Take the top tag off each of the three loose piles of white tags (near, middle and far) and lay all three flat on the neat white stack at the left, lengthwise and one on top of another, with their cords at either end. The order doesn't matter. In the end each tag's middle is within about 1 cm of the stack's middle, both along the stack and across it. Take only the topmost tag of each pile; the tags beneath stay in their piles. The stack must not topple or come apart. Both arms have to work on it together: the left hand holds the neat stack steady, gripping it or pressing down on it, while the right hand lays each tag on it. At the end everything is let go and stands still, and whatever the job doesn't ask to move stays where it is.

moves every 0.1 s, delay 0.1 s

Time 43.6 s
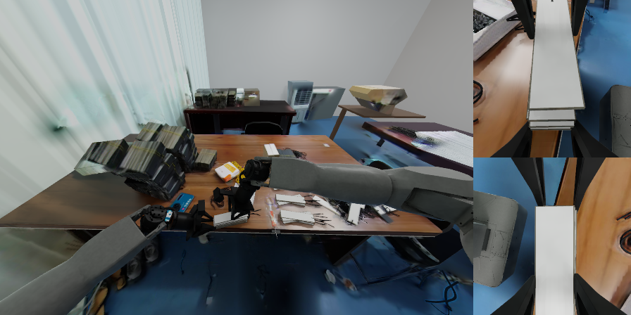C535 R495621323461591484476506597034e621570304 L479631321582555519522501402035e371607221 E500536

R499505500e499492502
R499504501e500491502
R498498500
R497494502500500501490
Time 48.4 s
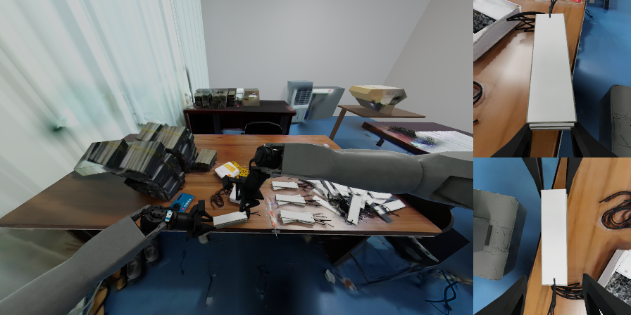C535 R502610326460591486477505597049e627557302 L479631321582555519522501402037e371607221 E500536

L500500500500500500511
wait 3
R503498500 L500494500
R507496500 L500487500
R513492501 L500477500
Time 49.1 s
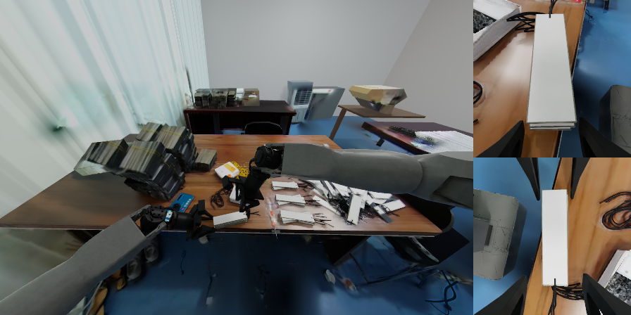C535 R502610326460591485477506597049e628557302 L479630321582555519522501402049e371606221 E500536

R518489502 L500468500
R513490504 L499478500
R512490504 L500487491
R512491502 L502490483
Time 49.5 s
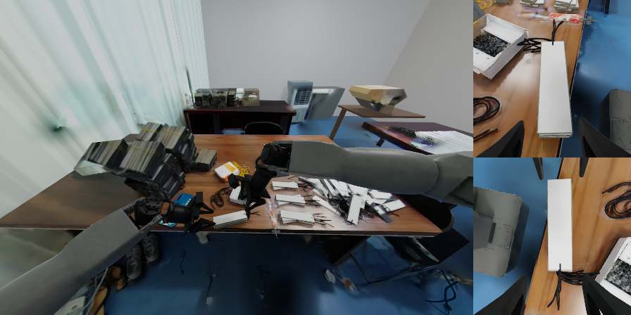C535 R507607326460590485477507597049e632555299 L479620321582554520522502403049e369604223 E500536

R512491502 L502493480
R512492504 L502495484
R509494503 L501499487
R507494502 L500500489
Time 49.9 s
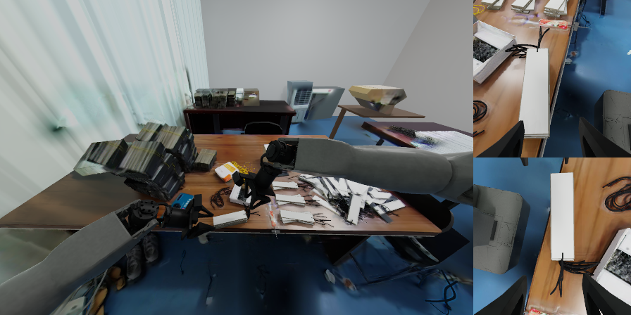C535 R511605326460590484477507597049e634553297 L480617315582554519522501402049e367600220 E500536

R506495502 L500500490
R506495502 L501500491
R506496502 L501499491
R506496502 L501499491
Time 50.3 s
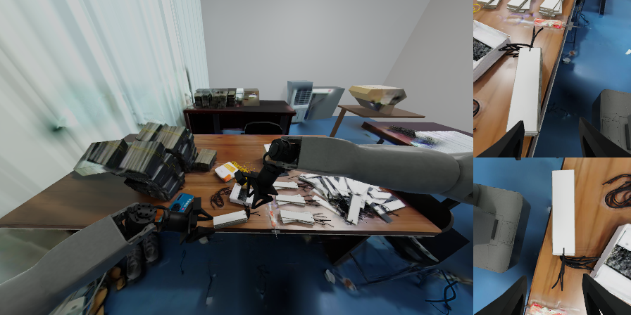C535 R513604326460590484477507597049e636552296 L480616312582554519522501402049e366598218 E500536

R505496503 L500500493
R503497503 L500501495
R502498502 L500501498
R502498502 Le501503498
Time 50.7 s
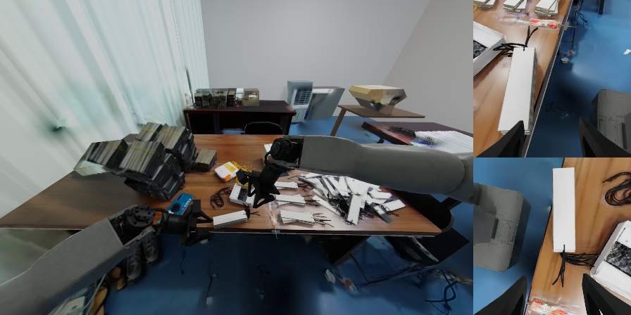C535 R514603326460590484477507597049e637552295 L480616310582555519522501402049e365597216 E500536

R502498502
R501498502
hold
hold
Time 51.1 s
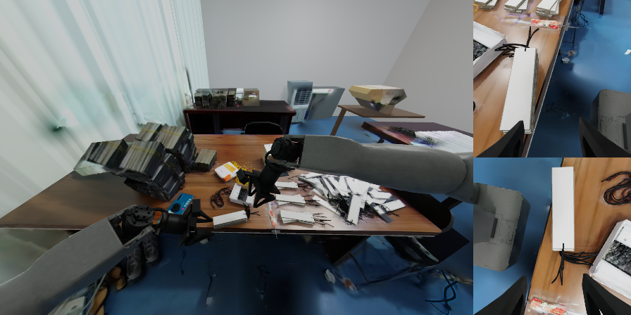C535 R514603326460590485477506597049e637552295 L480616310582555519522501403049e365597216 E500536

hold
hold
hold
hold
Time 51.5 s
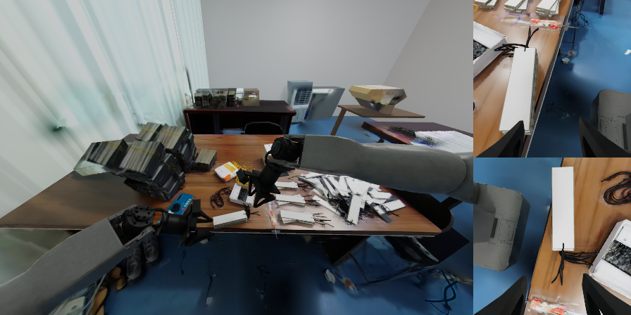C535 R514603326460590485477506597049e637552295 L480616310582555519522501403049e365597216 E500536

hold
hold
hold
hold
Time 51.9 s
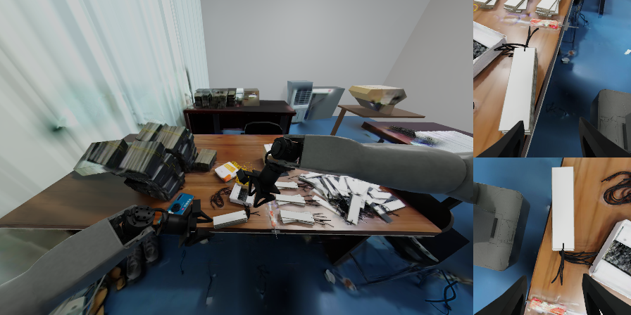C535 R514603326460590485477506597049e637552295 L480616310582555519522501403049e365597216 E500536

hold
hold
hold
hold
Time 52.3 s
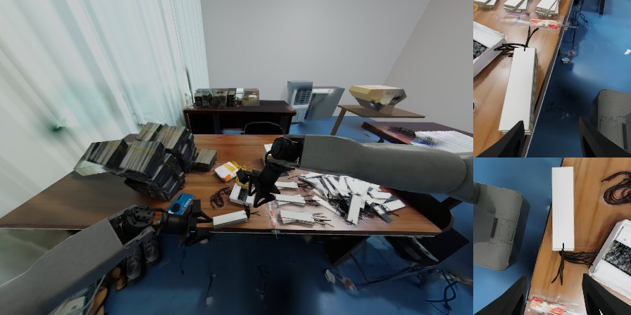C535 R514603326460590485477506597049e637552295 L480616310582555519522501402049e365597216 E500536

done
